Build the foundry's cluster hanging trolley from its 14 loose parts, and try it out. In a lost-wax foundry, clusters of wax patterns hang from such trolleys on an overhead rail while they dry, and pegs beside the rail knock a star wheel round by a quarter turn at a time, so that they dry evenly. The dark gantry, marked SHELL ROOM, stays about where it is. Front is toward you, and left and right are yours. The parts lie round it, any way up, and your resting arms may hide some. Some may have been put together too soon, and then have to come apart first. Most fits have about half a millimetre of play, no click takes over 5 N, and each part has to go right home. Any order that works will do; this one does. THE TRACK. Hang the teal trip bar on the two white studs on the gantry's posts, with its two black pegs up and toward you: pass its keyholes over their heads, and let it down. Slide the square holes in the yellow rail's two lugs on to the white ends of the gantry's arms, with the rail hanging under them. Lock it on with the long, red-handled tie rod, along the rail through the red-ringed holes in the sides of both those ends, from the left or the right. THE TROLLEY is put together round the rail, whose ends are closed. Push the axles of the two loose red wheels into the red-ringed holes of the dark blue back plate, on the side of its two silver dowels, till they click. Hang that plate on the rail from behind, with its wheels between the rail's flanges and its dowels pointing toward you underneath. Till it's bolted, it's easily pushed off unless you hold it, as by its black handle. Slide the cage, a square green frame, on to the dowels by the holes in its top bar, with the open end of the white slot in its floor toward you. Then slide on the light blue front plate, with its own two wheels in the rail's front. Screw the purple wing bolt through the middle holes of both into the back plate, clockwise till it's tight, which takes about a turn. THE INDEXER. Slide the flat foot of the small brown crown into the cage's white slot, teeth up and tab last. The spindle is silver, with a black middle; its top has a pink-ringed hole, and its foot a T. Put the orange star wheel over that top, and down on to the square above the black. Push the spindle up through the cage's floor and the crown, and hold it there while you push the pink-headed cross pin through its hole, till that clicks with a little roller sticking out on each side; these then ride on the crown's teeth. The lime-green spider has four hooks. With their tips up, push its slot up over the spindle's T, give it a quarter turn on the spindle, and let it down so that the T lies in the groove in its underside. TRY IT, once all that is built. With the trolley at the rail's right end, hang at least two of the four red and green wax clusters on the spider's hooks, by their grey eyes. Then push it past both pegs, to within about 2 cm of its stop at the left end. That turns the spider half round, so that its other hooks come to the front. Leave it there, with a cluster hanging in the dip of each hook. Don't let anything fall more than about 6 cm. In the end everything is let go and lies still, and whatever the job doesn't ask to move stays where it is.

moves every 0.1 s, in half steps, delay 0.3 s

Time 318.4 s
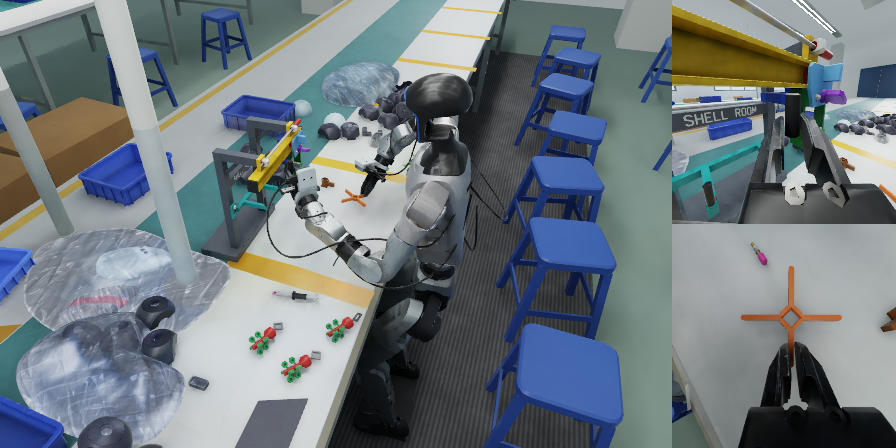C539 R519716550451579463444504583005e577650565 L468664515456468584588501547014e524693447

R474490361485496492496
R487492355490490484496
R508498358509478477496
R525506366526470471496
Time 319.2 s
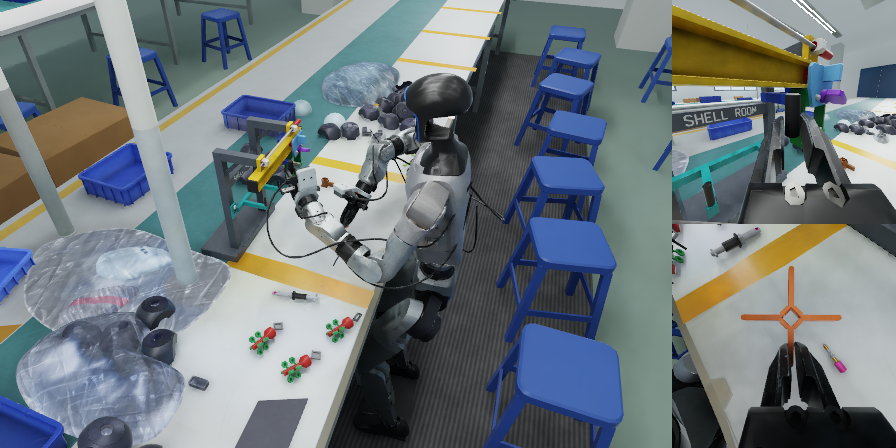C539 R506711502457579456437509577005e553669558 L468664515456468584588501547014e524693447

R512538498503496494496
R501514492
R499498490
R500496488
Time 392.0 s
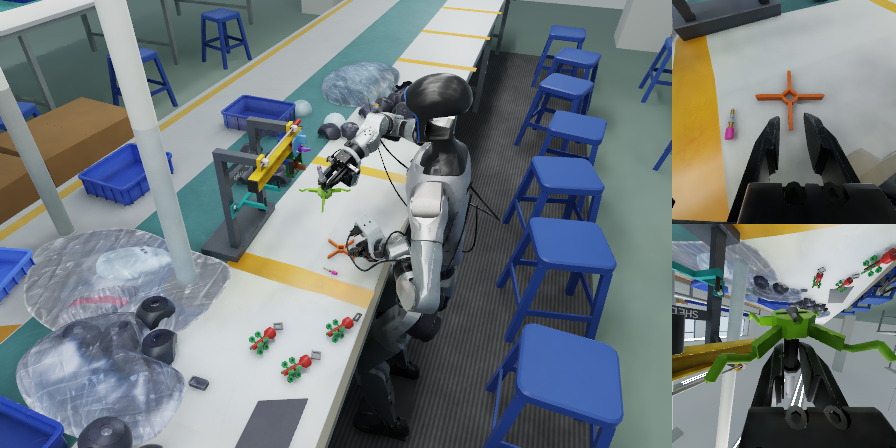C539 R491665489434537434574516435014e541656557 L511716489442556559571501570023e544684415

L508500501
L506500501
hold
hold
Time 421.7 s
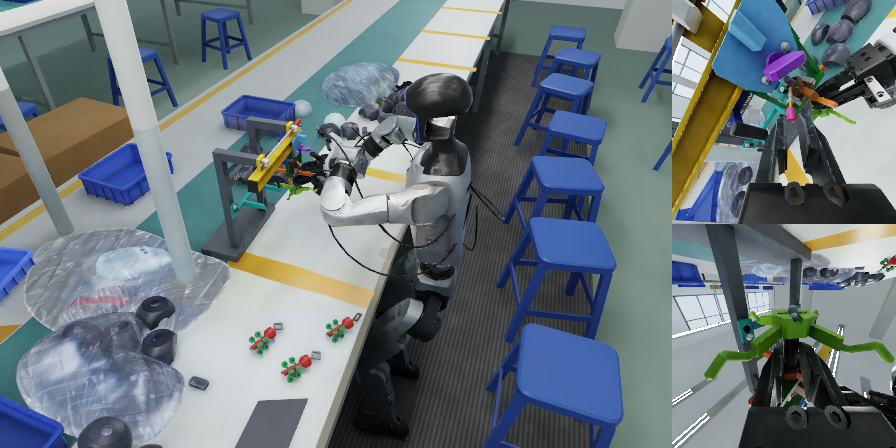C539 R469687529419504442558499419014e542660557 L477670520426537556562569537009e500653455

L495500507
L495500509
L495498509
L495498509
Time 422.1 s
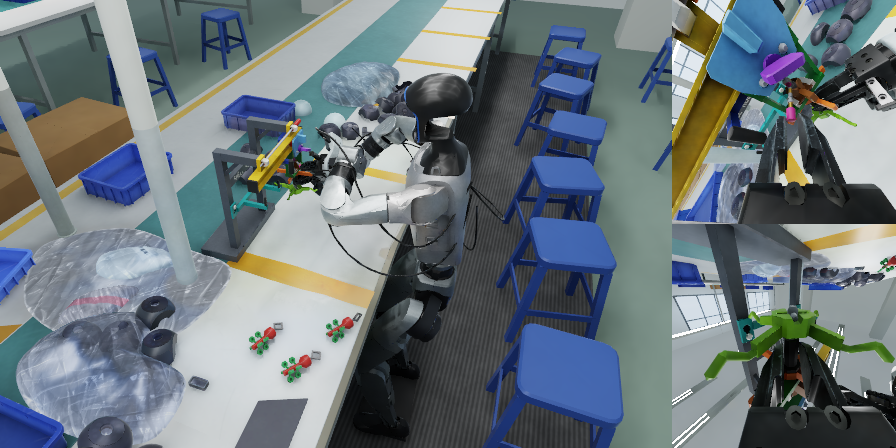C539 R469687529419504442558499419014e542660557 L477670521426537555562569537009e500653456

L495498509
L497500510
L497502510
L499502506
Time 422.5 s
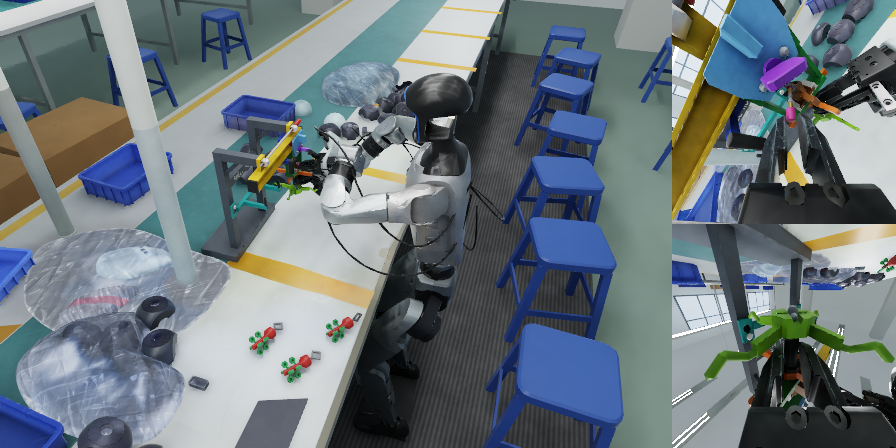C539 R469687529419504442558499419014e542660557 L476670522425537555562569537009e500653457

L499502504
hold
hold
hold
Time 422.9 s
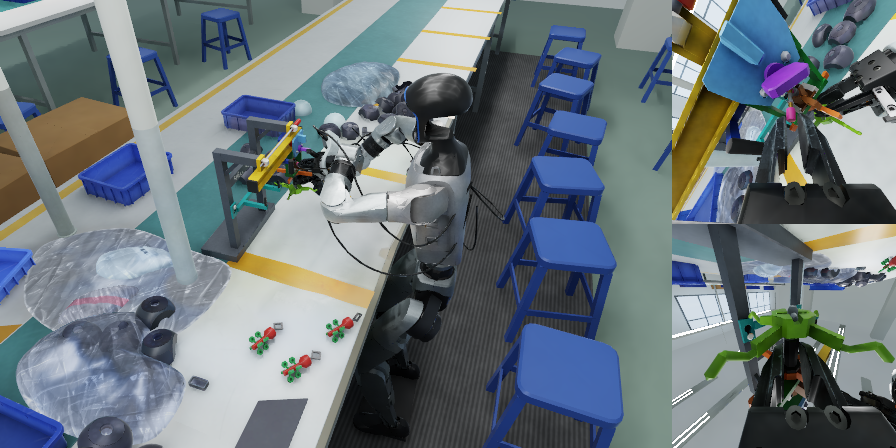C539 R469687529419504442558500418014e543660557 L475670524425537555561569538009e500653458

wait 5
L500500502
L499500506
L497500508
L495500507
L495500507
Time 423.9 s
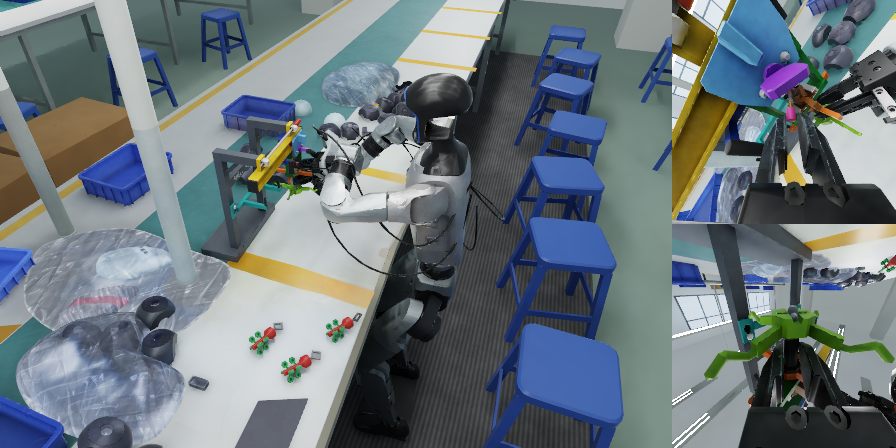C539 R469687529419504442558499419014e543660557 L475670524425537555562569537009e500653458

L495500507
L495500507
L495500505
L497500506
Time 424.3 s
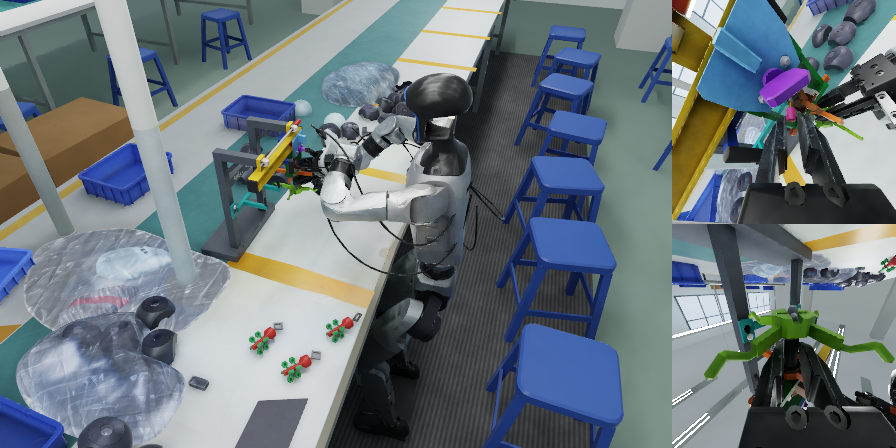C539 R469687529419504442558499419014e543660557 L474670525425537555562569537009e500652459

L497500504
L497500506
L495500505
L497500504
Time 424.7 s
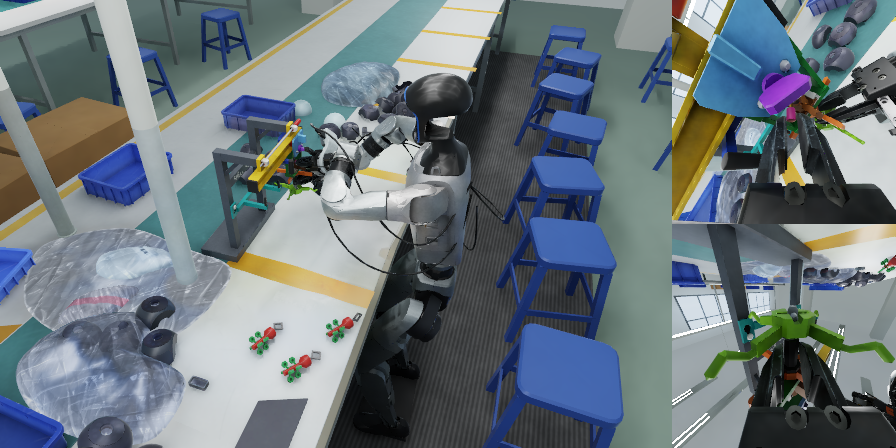C539 R469687529419504442558499419014e543660557 L473670526425537555562569537009e500652460

hold
hold
hold
L500498502
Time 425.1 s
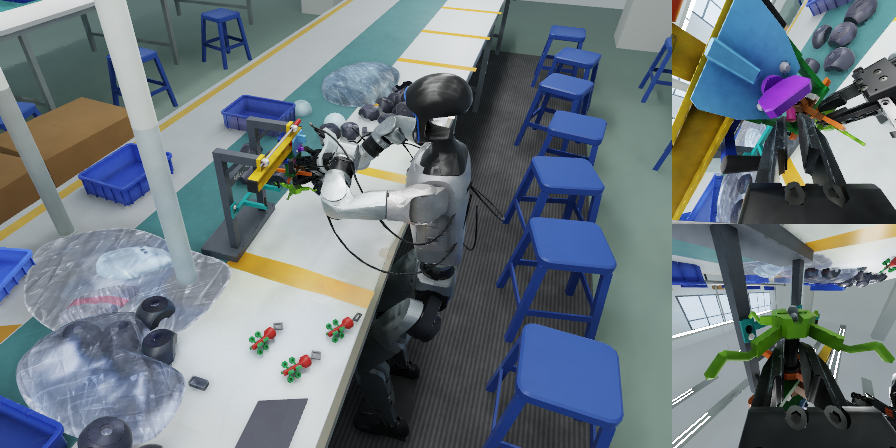C539 R469687529418505443557500418014e543660557 L473670527425537555562569537009e500652460

L499498504
L499498506
L497498506
R501500496 L497498504
R501500494 L497498504
R501500494 L497498504
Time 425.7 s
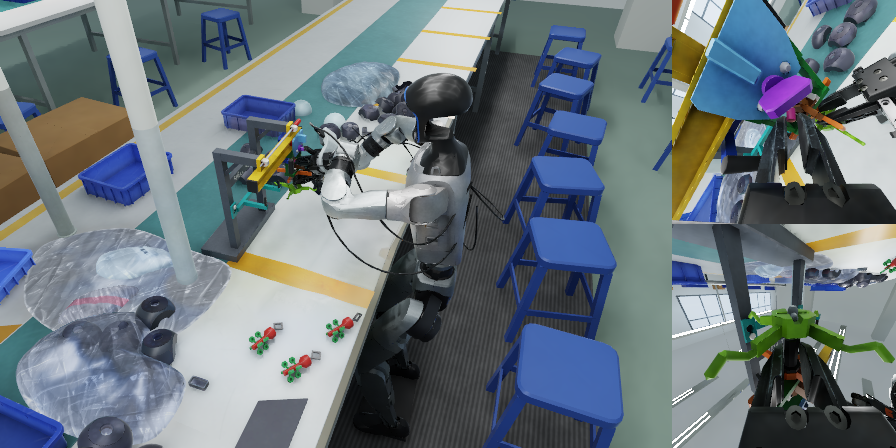C539 R469687530418505443557500418014e543660557 L473670527425537555562569537009e500652461

R501500492
R501500492
R501500490
R501500490
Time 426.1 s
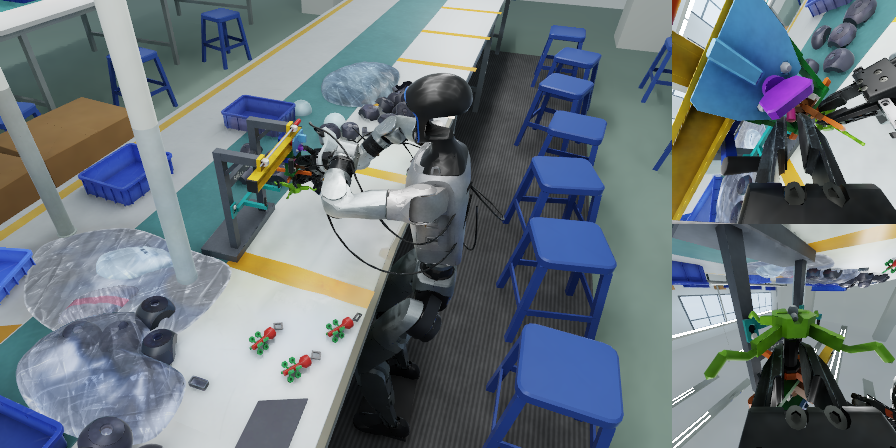C539 R469687530418505444557500418014e543660557 L473670528426537555562569537009e500652461

R501500490
R501500490
R501500490
R501500490 L501498496
R501500490 L503496494
R501500490 L505496491
R501500492 L504498488
R501500496 L503498490
L503498494
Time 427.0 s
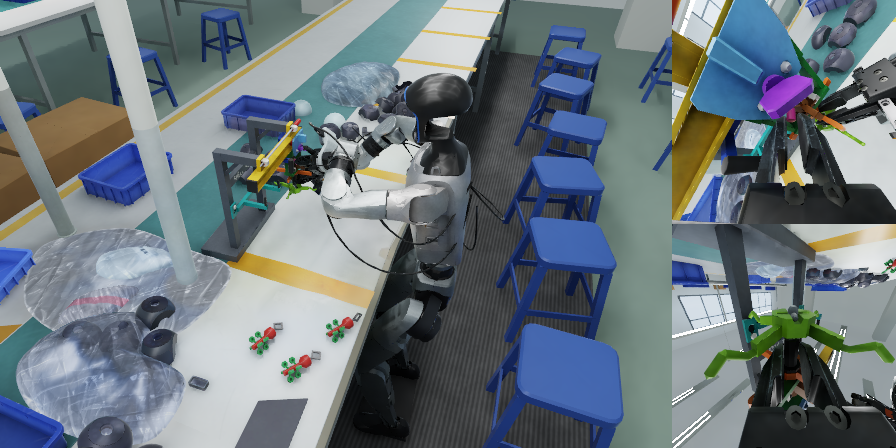C539 R469687530418505443557500418014e542660557 L473670528425537555562570537009e500652461

L503498496
L503498496
hold
hold
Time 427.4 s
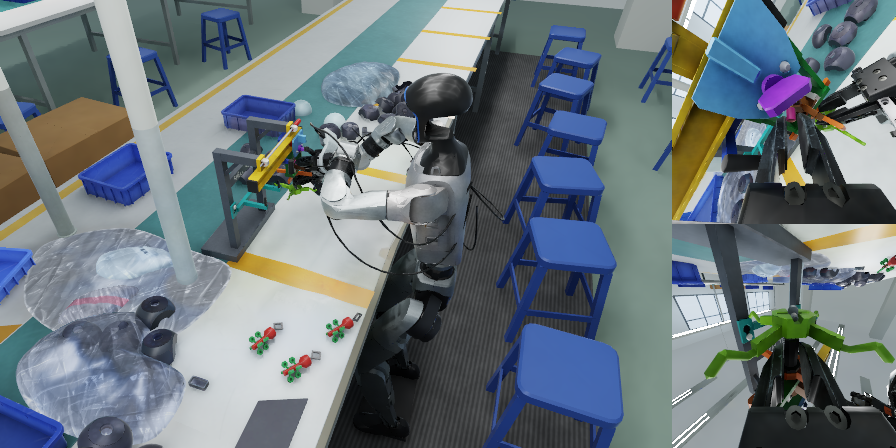C539 R469687529419504442559500419014e542660557 L473670526425537555562570537009e500652460

R499500504
R499500504
R499502504
R499502504
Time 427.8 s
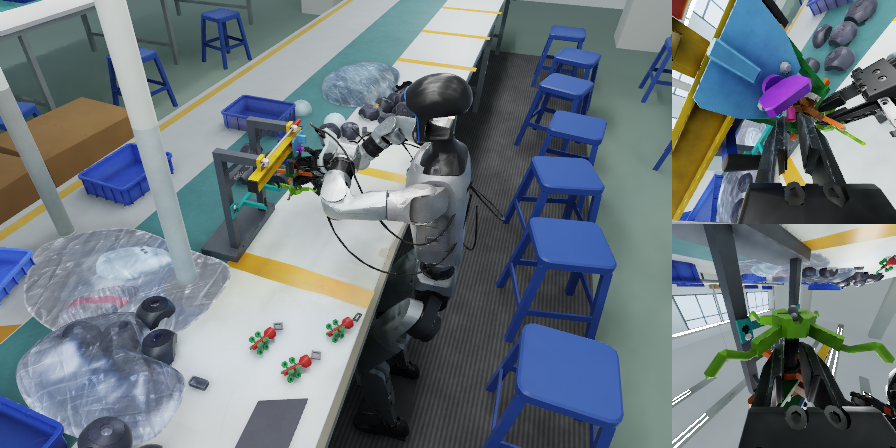C539 R469687528419504441559500419014e542660557 L473670526425537555562569537009e500652460

R499502504
hold
L500500500502500498514
L500500500502500498509
L500500500500500500506
hold
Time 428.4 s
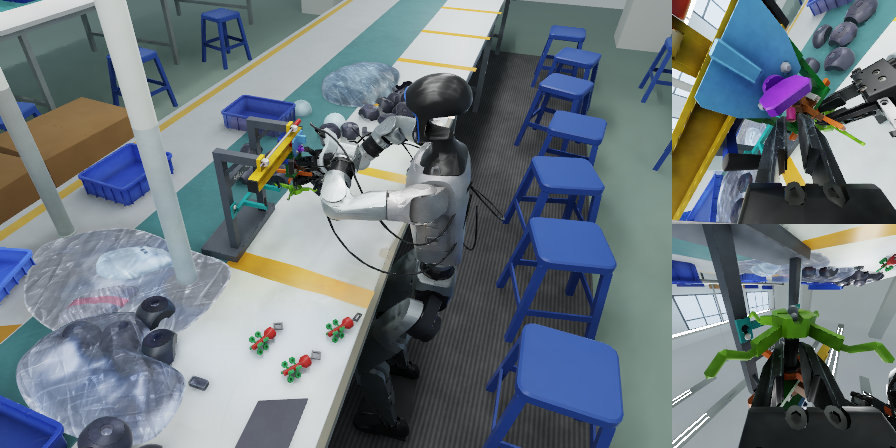C539 R469687528419504441559499419014e542660557 L473670526425537555562569537010e500652460

hold
hold
hold
hold
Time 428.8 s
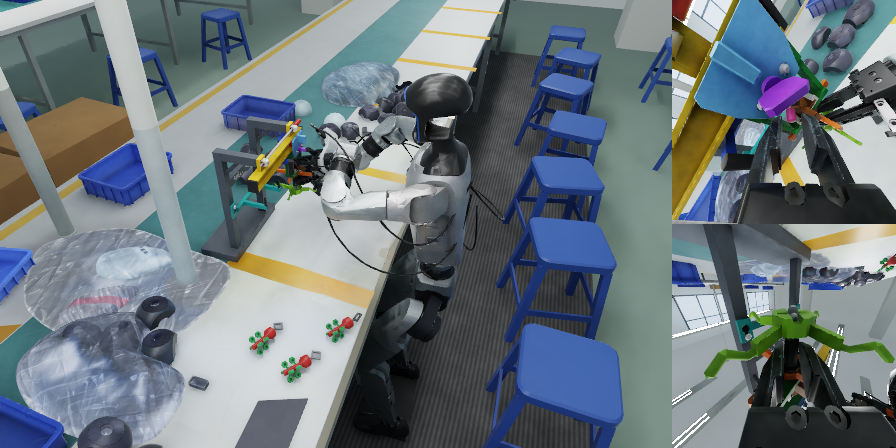C539 R469687528419504441559499419014e542660557 L474670526426537555562569538018e500652459

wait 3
L508500489
L515500478
L522500471
L527498469
L527500469
L529500470
L519500481
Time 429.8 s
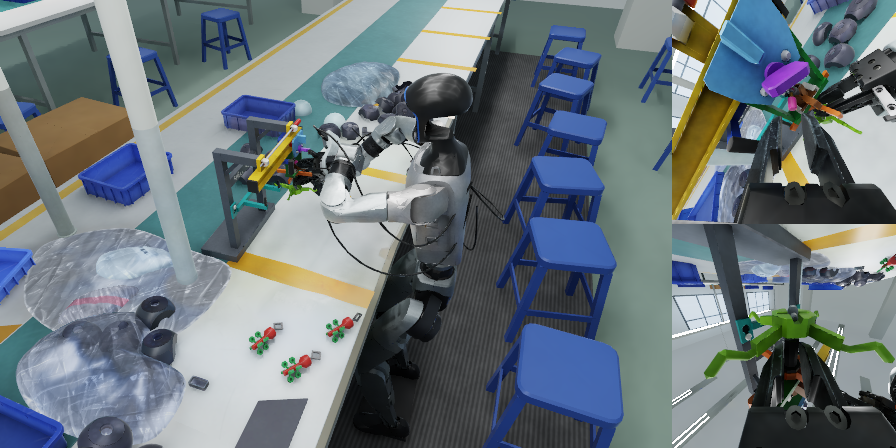C539 R469687528419504441559499419014e542660557 L475670522425537554561570538018e500653457

L511502492
L504502499
hold
hold
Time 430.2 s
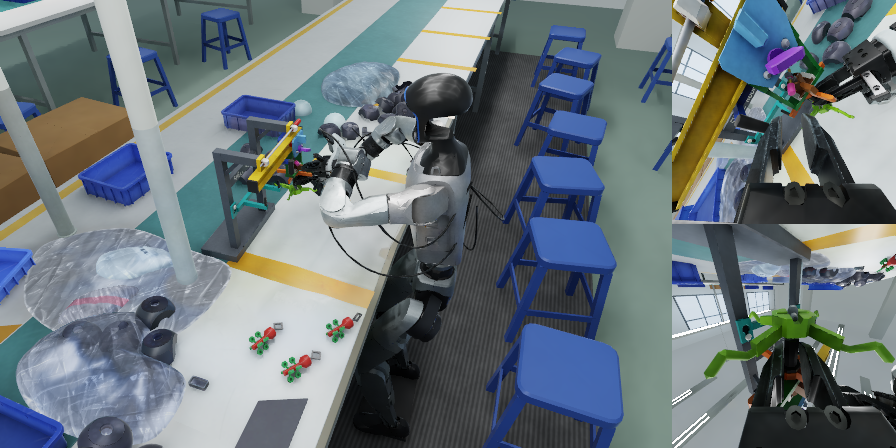C539 R469687528419504441559499419014e542660557 L479669518425537555561570537018e500653454

R498500502500516502490
R497500504502532502490
R500498502502542502490
R501498496500542500490
R501498496500544502490
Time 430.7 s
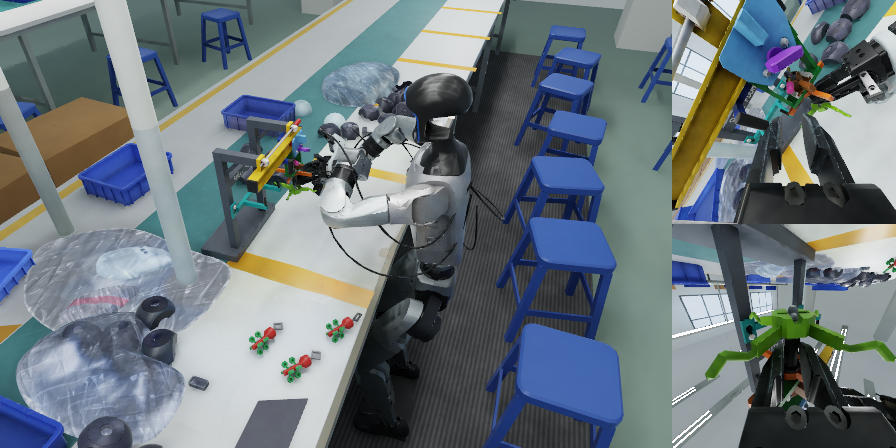C539 R468687530414504450550500414014e543659557 L479669518425537555562569537018e500654454

R500498498500544502490
R502498498500544502490
R503500496500544500490
R503502496500544500490e462496472
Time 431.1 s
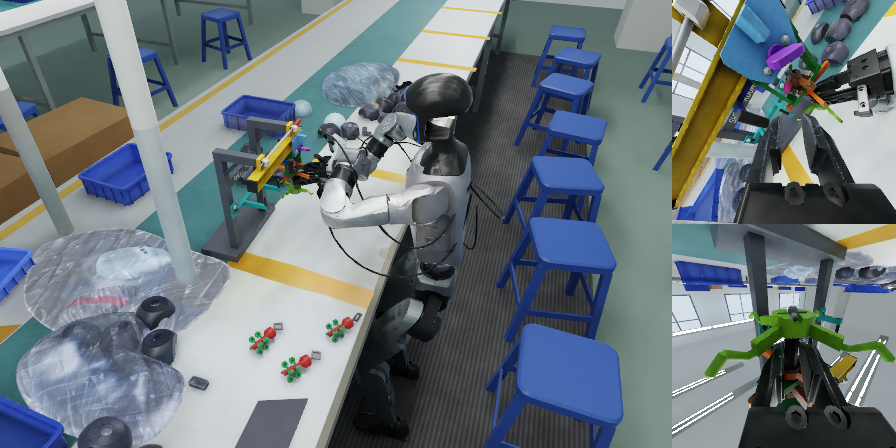C539 R468687531403505476524501403014e542658557 L479669518425537555562569537018e500654454

R502502498502544500490e456498467
R504506503502546500490
R507508509500548500490
R504504503502528500490
